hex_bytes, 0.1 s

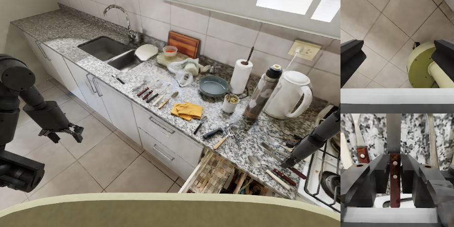R 490 650 299, 1 100 1, 76 -1 65, 14. L -409 564 352, 1 100 -2, 100 -1 2, 78. Base. Camera 688, 0 75 66, 100 0 0

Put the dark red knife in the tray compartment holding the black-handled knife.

7EE7F37BF8057F67FBFFF800800800800800800000800800800
